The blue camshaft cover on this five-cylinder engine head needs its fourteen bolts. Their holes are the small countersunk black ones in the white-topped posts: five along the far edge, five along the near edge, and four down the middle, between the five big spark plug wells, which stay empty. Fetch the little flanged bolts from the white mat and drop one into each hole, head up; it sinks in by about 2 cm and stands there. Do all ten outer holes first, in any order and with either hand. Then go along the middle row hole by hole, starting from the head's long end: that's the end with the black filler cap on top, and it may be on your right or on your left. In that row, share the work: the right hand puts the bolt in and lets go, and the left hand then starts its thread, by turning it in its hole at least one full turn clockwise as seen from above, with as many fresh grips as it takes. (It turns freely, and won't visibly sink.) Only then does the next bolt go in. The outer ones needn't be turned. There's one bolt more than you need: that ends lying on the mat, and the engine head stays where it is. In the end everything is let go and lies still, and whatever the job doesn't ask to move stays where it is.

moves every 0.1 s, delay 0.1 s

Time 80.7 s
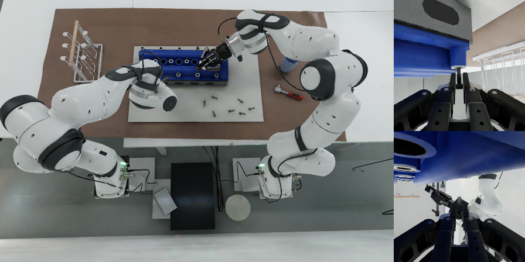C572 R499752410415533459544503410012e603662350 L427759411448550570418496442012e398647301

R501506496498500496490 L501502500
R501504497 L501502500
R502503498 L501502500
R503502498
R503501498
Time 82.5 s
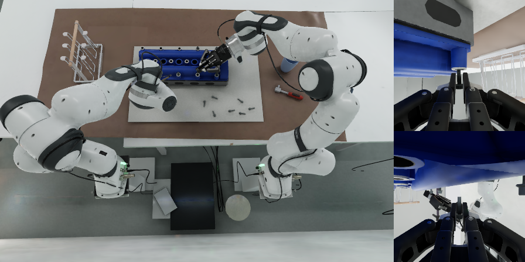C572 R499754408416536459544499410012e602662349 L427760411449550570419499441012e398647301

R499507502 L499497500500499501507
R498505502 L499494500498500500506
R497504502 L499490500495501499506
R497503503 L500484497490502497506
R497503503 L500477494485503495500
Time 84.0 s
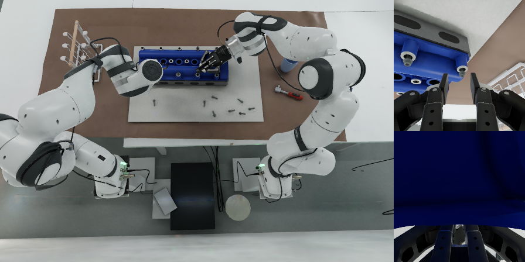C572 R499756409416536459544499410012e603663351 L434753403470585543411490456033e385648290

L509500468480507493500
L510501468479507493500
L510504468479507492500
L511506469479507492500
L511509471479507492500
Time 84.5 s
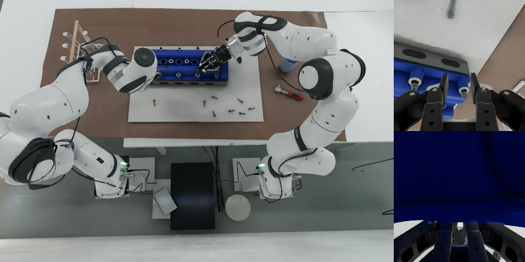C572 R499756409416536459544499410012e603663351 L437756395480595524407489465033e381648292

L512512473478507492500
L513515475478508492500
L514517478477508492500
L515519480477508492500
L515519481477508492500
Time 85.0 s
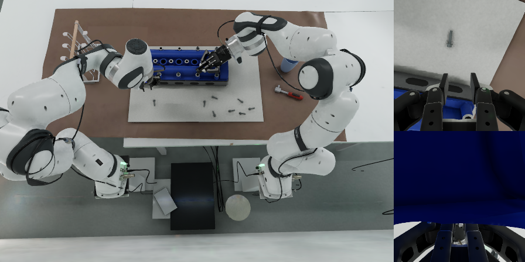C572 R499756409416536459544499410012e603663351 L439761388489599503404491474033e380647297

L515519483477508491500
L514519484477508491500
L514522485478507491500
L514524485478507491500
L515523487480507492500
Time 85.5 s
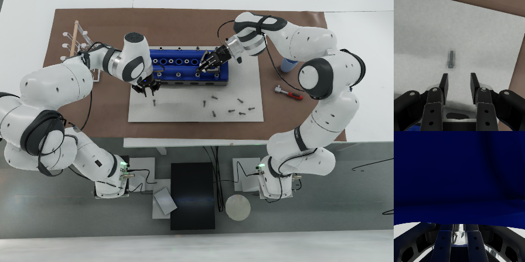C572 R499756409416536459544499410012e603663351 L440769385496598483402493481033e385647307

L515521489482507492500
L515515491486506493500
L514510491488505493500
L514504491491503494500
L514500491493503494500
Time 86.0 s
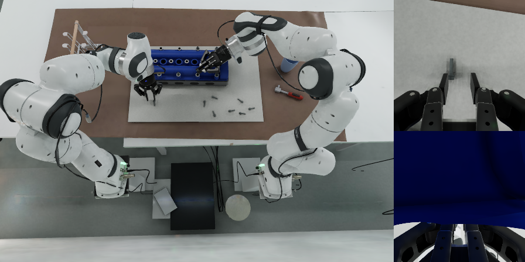C572 R499756409416536459544499410012e603663351 L440780383499594466401495488033e394648318

L513497491494502495500
L513495490495502495500
L513494490495502495500
L513494491495502495500
L513494491495502495500
L513495491495502495500
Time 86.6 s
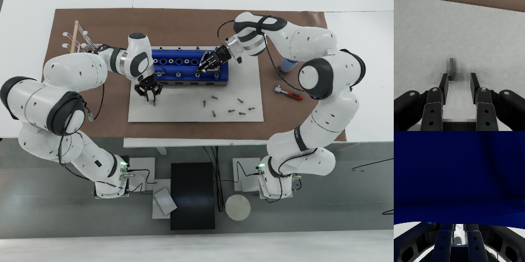C572 R499756409416536459544499410012e603663351 L440781383499593464401495488033e396649320

L511499493496502496500
L507504496498501497500
L505507497
L504508497
R501502500 L504507498499500498491
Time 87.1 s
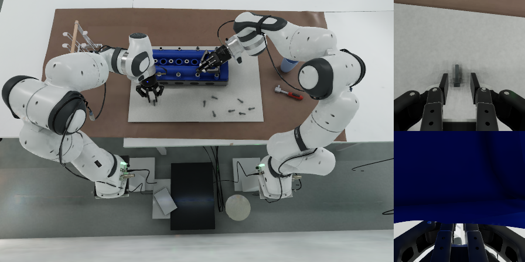C572 R499756409416536459544499410012e603663351 L442781381501592461401497490033e396649321

R501505500 L504506499500500498491
R501507500 L504505500500500498492
R500509500 L505504501
R500509500 L505504501
R500509501 L505504501
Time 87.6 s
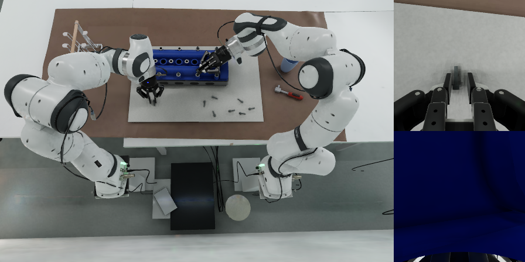C572 R499757408416535458544499410012e603664351 L442783381501592460401497490024e397649322

R500508502 L505504501
R500508502 L505505501
R500507503 L505504501
R500506503 L505503501
R500505503 L505502500
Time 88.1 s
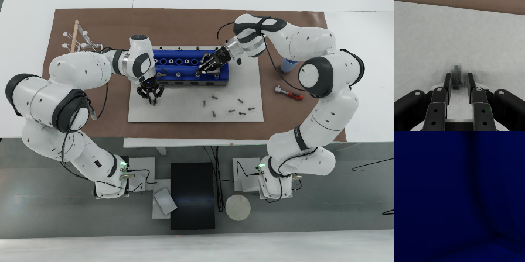C572 R499758408416534457545498411012e603665352 L442784381501592460401497490024e398650322

R500505504 L505501500
R500505504 L504501500
R500505503 L502501500
R500504502
R500503500
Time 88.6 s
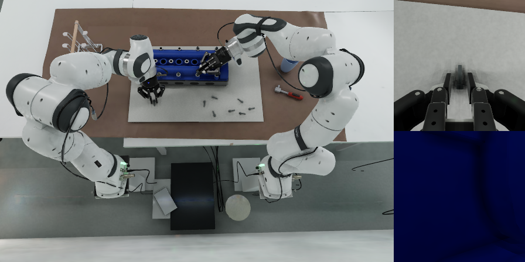C572 R499759409416535458544499410012e603665353 L444784381502592460401498490024e398650322

R500502499
hold
hold
hold
hold
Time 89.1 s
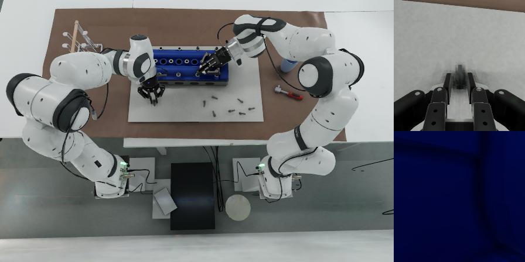C572 R499760409416535459544499410012e603665353 L444784381503592461401499490024e398650323

hold
hold
R500499500500501500515 L500500499500500500475
R500499500500501500515 L500500499500500500475
R500499500500501500515 L500500499500500500476
R500499500500500500507 L499500499500500500488
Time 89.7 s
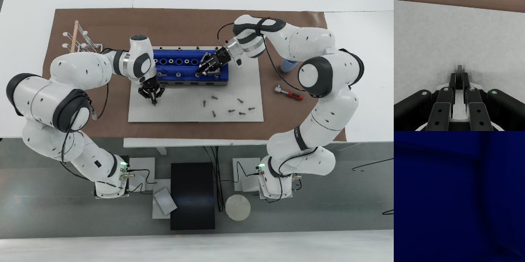C572 R499760409416535458544499410024e603665353 L444784381503592460401499490012e398650323

L499500500500500500488
L499500500500500500488
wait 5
R500498502
R500497502
R501492501503498500500 L499499499
R502488499506495500500 L499498499
R509481495512490500500 L499490500504499502490
R515476491516485499500 L499481501507497503490
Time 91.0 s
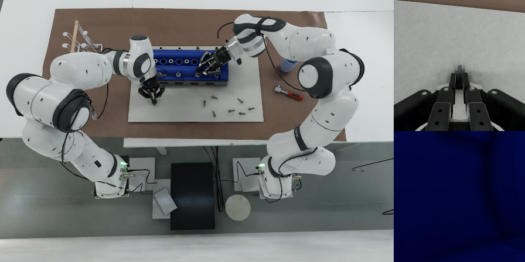C572 R499759409416536459544501410027e603664352 L444784381503592460401499490012e398650323

R521475486517482498500 L499467504513495506490
R525476484517481498500 L499453504517493509490
R522482485513484499500 L500453502517493508490
R523486484513484499500 L501449504518493508490
R525490482513483499500 L499449508519492509490
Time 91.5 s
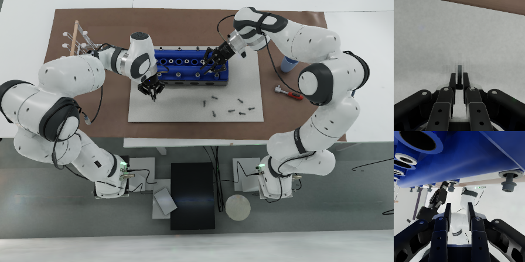C572 R506753407426549455560520423027e600659344 L444775384499596473401494484012e392648315

R522492483511485499500 L498458509517493508490
R525493481511485499500 L499458515518492509490
R527495479513484498500 L497458520519491510490
R525497479511486498500 L496463519516492509490
R527498478512485497500 L498461526518492509490
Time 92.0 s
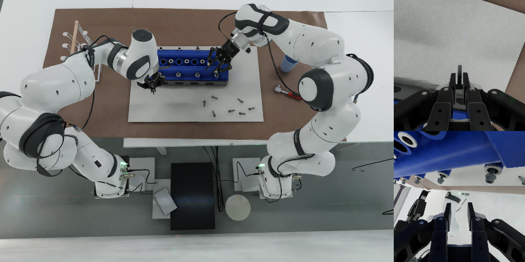C572 R512751405433557453571531437027e599656339 L445763388492599490403490476012e386647306

R529499476513484497500 L498460532519491510490
R526499478511486497500 L498464530517492510490
R528500478512486497500 L500464535518491510490
R530502477513484496500 L500465539519490511490
R527502478511486497500 L500470535517491510490
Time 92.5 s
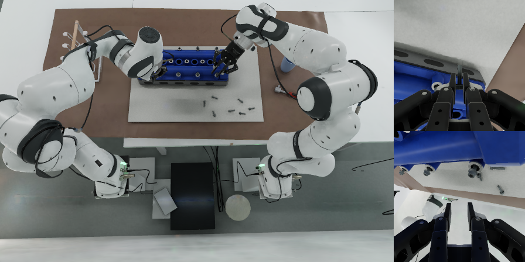C572 R520750401442567454581541457027e595651330 L446752398483598510407487466012e386647303

R528503477511486496500 L502473540517491510490
R530504477513485496500 L503477545518490511490
R527504479511486496500 L503481542516490510490
R529506479512486496500 L506484547517490510490
R531507479514485495500 L507485551518490511490
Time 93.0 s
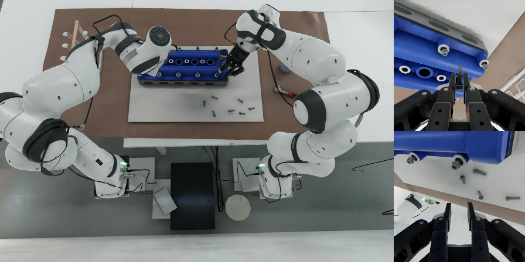C572 R527751396450576458587545478027e591648320 L447745410473592527411487456012e390647305

R528508481512487496500 L507487546516491510490
R529509482513487495500 L509490548517490510490
R530511482515486495500 L508491552519489510490
R526510484512488496500 L507491546517490509490
R527512482513487496500 L509496548518490509490
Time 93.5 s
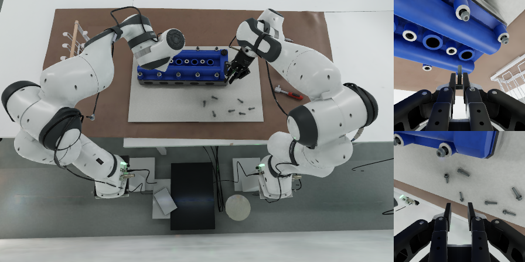C572 R535753392458584465589545501027e585647308 L448743425461582541417487446012e397648314

R527513482514486496500 L509498551520490509490
R522512483513488496500 L508498545518491508490
R523514482514487496500 L509504544519490508490
R524516481516485496500e489505455 L509508545520490509490
R525520480518483497500 L509510540521490509490
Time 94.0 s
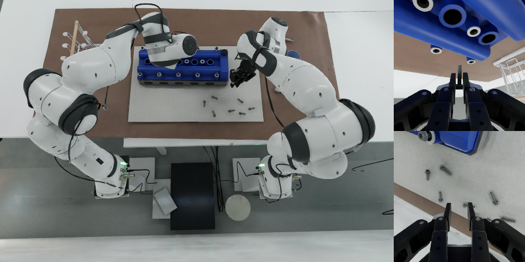C572 R543758389465590475588540523027e581648297 L449746438449569551423490437012e406652325

R525523479519482497500 L511513535520491508490
R522526479520482497500 L511511526517493506490
R519527480520482498500 L511507520515494505490
R516529482519483498500 L509500515512496503490
R514530483518484498500 L507494513510497502490
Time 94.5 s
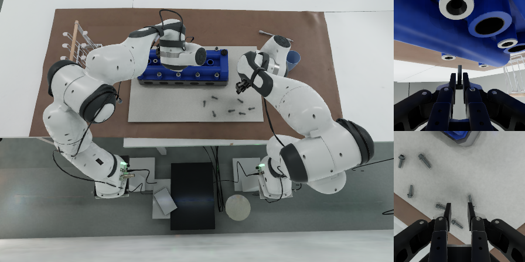C572 R551766386472596490582529550027e579649285 L450755446440557556428493431012e415658335

R510527485516486498500 L506490511509498501490
R506525487513487499500 L505488510508498500490
R502520489510490499500 L506487510508498500490
R499516491507492499500 L506487510507498500490
R497512491503495500500 L505487510507498500490
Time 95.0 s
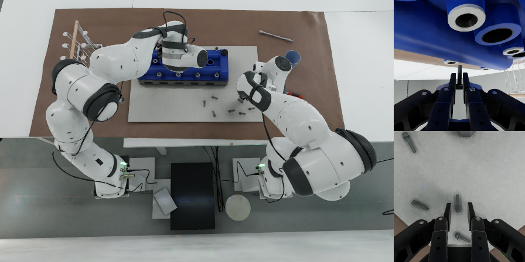C572 R556775384475597507571513569027e580651278 L451757446439555557429494430012e416659336

R495510492501497500500 L505488509507498501490
R494508492 L505488509507498501490
R493507493 L506491507506499500490
R492507492 L506495505504499500490
R492506492498499502500 L503498502
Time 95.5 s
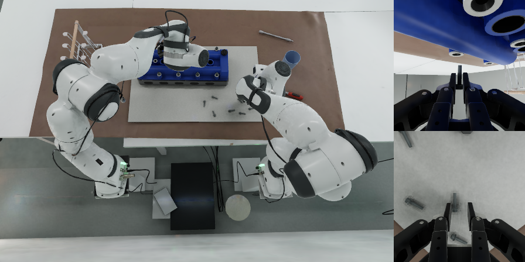C572 R557778384477597511569509572027e581651278 L452754448438552559430497429012e417660337

R492506492497499502500
R492507493497499502500
R492509493497499501500
R493512493497499501500e495498509
R493514494e495498512
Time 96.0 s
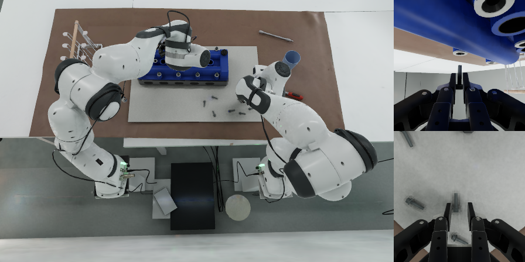C572 R556778383476597510569509572027e581651278 L452754449437551559431498428012e418660337

R495514496
R497512497
R497510498
R497509498
R497509498
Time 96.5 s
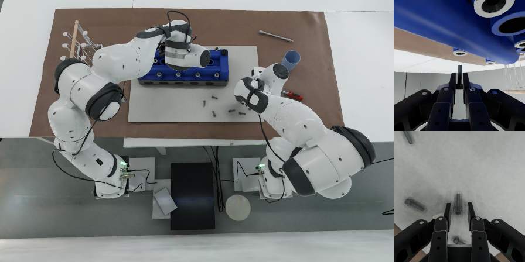C572 R556781382476597510569509572027e580650280 L452754449437551559431498428012e418660337

R496509498
R496509498
R496509498
R497508498
R497507497
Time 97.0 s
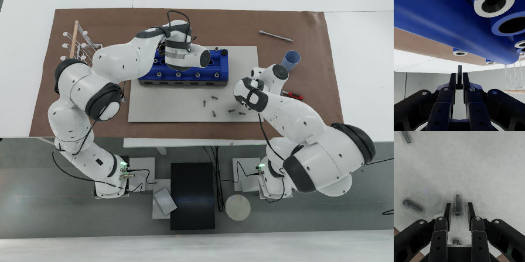C572 R556782382476597510569509572027e580650281 L452754449437551559431498428012e418660337

R496506497
R496506498
R496505498
R496505498e495500505
R497505498
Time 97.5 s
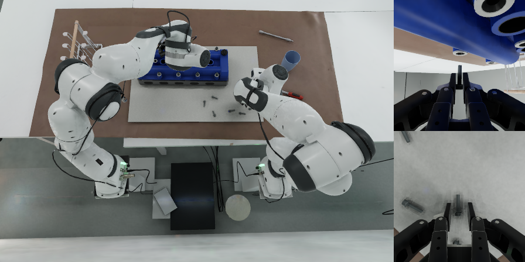C572 R556783382476597510569510572027e580650282 L452754449437551559431498428012e418660337

R497503499
R497500500
R496499500
R496499500
R496499500
R497499500
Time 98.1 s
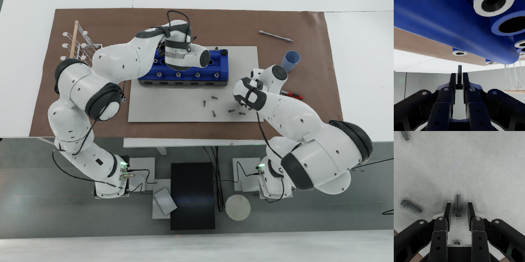C572 R556784382476597509569511572027e579650283 L452754449437551559431498428012e418660337

hold
hold
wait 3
L501506501
L500510501
L501511501
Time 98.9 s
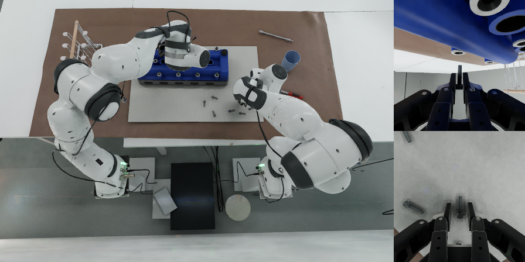C572 R555784382475597508568512572027e579650284 L452754448437551559431498428012e417660337

L501511502
L503512503
L503513504
L504514505
L504515505
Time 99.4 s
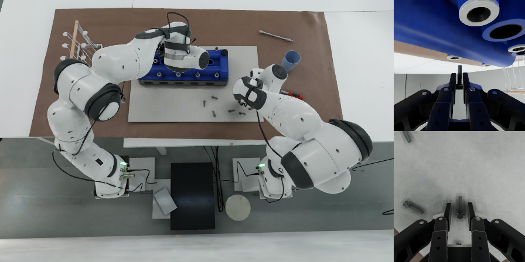C572 R555784382475597508568512572027e579650284 L451756447437551559430497428012e417660337

L504515506
L504515506
L505514507
L505512507
L505511507
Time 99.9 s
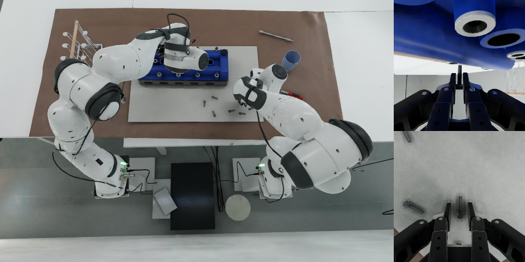C572 R555784382475597508568512572027e579650284 L451758447437551559430496429012e417660338

L505510507
L505510507
L505509506
L504507505
L504507504
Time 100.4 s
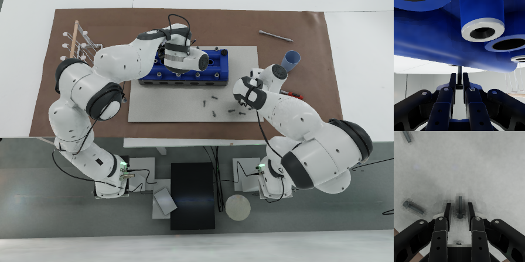C572 R555784382475597508568512572027e579650284 L451759448438550560430498429012e418661338

L502507503
L501504501
hold
L500496499
L500496499
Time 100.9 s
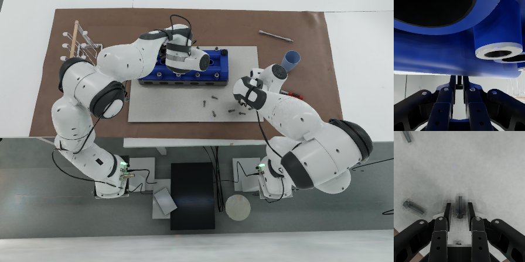C572 R555784382475597508568512572027e579650284 L452761449437551559430498428012e419663340

L500496499
L500496499
L500496499
L500496499
L500497499
L500497499
L500497499
L500497499500500500515
L500497499500500500515
L500497499500501500515
L499498498500501500507
L498500496
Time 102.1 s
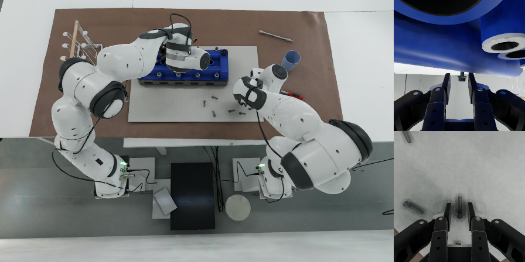C572 R555784382475597508568511572027e579650284 L453760450438551559431499428027e419662340

L497501496
L497502496
L497502496
L498501497
L498500498
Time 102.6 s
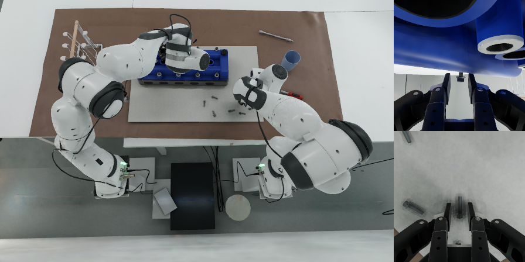C572 R555784382475597508568511572027e579650284 L452761449438551560430499428027e419662340

L499499500
L499499500
L500498501
L503491499497502499500
L506485496493503498500
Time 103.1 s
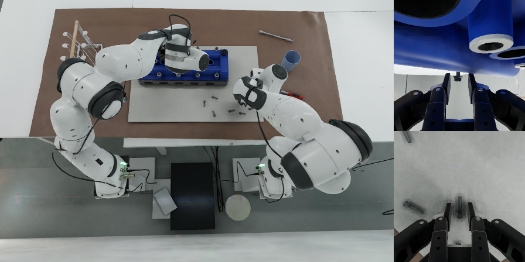C572 R555784382475597508568511572027e579650284 L452760448438551560430499428027e419662339

L513480485488506495500
L520477475484508492500
L517481477487507493500
L519485472486507493500
L521491468485508493500
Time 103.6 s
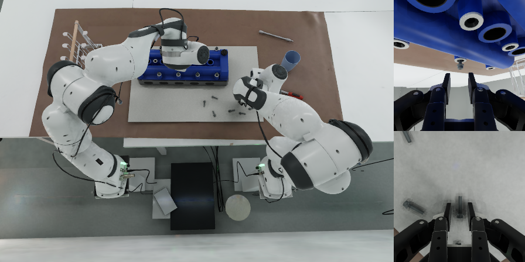C572 R555784382475597508568512572027e579650284 L458753443447563556424493436027e414657333

L519497473487506494500
L521498472486507493500
L523500469484508493500
L519501474486507494500
L521500472486507493500
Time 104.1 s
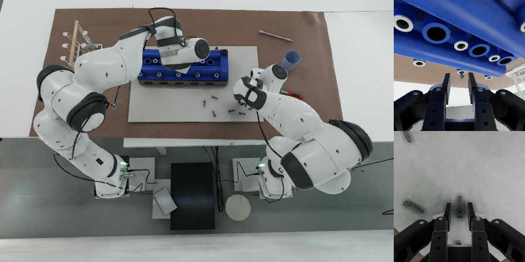C572 R555784382475597508568512572027e579650284 L467751431458577548417488446027e410654327

L524501469484508493500
L520502474486507494500
L522502472486507494500
L525504469484508493500
L521504474487507494500
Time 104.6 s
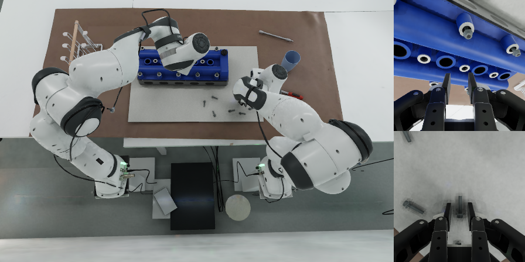C572 R555784382475597508568512572027e579650284 L476751420469588537411486457027e408652324

L523505473486507493500
L525506470484508492500
L521506474486507493500
L523507473485508493500
L526508470484508493500
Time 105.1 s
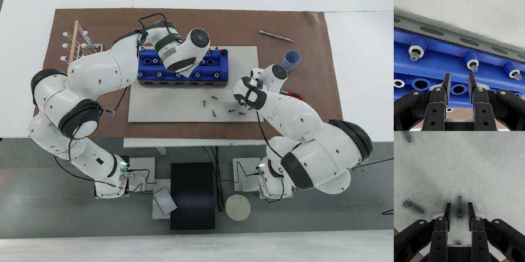C572 R555784382475597508568512572027e579650284 L484753409480595523406487469027e408652323

L522507475486507494500
L525509474485507494500
L527513472483508493500
L524512476485507494500
L526517475484508494500
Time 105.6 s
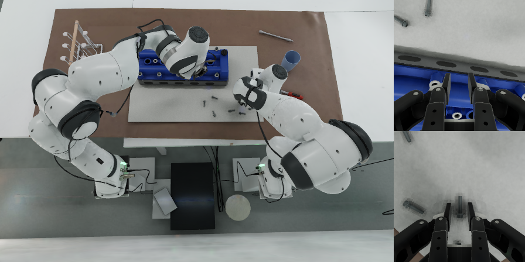C572 R555784382475597508568512572027e579650284 L492755398490599508402492482027e408652322

L528522473482508494500
L525522477484507495500
L526526478482508495500
L529529477481509494500
L526525482483507494500
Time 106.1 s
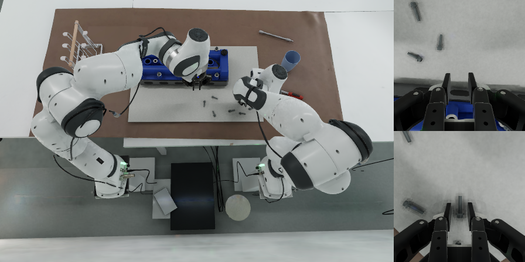C572 R555784382475597508568512572027e579650283 L499761388497600492400497493027e410653325

L526529483482508494500
L525531484480508493500
L521524489484506495500
L519525492484506495500
L517524493484506495500
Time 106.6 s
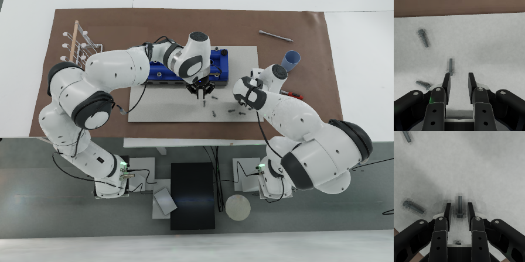C572 R555784382475597508568512572027e579650283 L504771381502597475400503503027e414656332

L515517495487505496500
L514515497488504497500
L513513497489503497500
L513511497490502497500
L512510497492501498500
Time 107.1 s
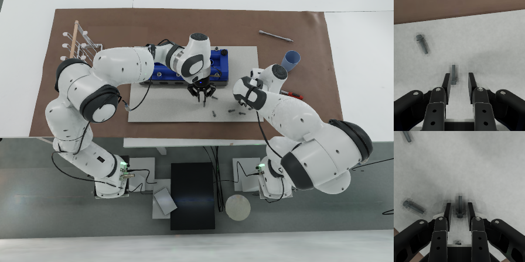C572 R555784382475597508568512572027e579650283 L505777380504594467401507508027e417660337

L511508498493501498500
L511505498494501498500
L511504499494500498500
L511503499494500498500
L511503499494500498500
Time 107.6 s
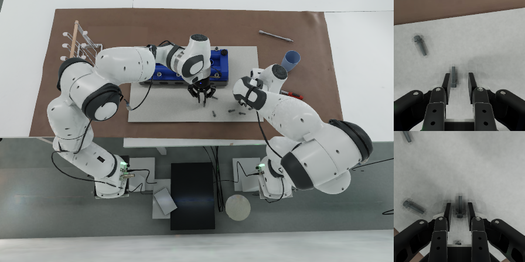C572 R555784382475597508568512572027e579650283 L505779379504593465401508509027e418661339

L511503499494500499500
L511506499494500499500
L510509500495500499500
L507511501496500499500
L505510500
L504507500
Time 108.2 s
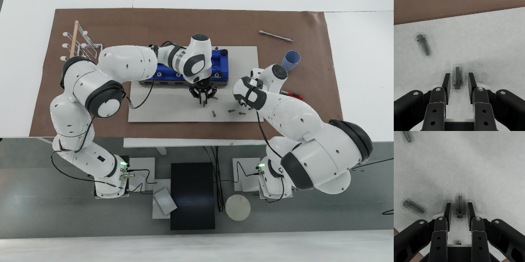C572 R555784382475597508568512572027e579650283 L507782379504592461401509509027e419663341

L504504500
L505503501
L505502501
L505503501
L505504501
L504504501
L505505502
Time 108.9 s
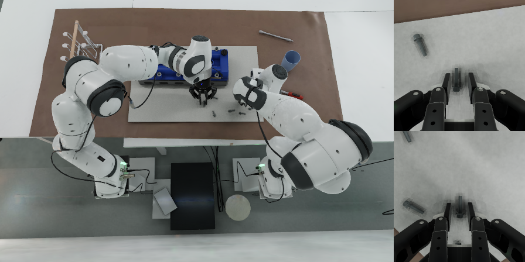C572 R555784382475597508568512572027e579650283 L507784379504592460401508509027e420664343

L505504502
L505503502
L505502502
L505502502
L505502502
L504502502
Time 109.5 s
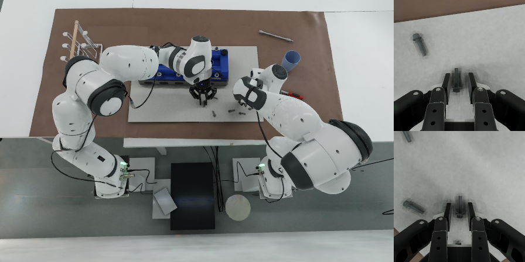C572 R555784382475597508568512572027e579650283 L507784379504591460401509509027e420665343

L503501501
L502501501
hold
hold
hold
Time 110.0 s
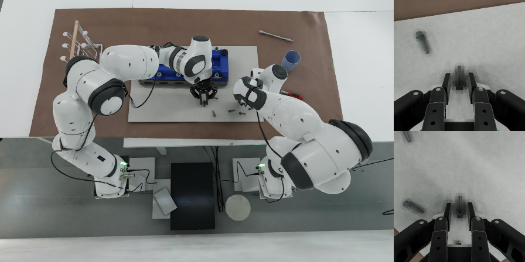C572 R555784382475597508568512572027e579650283 L508785379505591460401510509027e420665344

hold
R500500500500500500473 L500501499500500500473
R500500500500500500473 L500501499500500500473
R500500500500500500474 L500501499500500500474
R500500500500500500488 L499498499500500500488
R500500500500500500488 L499498499500500500488
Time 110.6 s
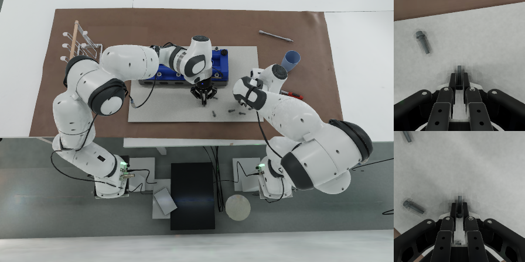C572 R555784382475597508568512572012e579650283 L508785379505591460401510509012e420665344

R500500500500500500488 L498498499500500500488
L498498499
L498498500
L498498499
L498498499
L498498499
L498498499
L498497499
R500499500 L498497499
R500494500 L498490500503499501490
R500490500 L498483500505498502490
R500486499 L495469502509496503490
R500483499 L492458505513495504490
R500486498 L485451508517494506490
R501491498 L479450510519494507490
R501495498 L473453512520493508490
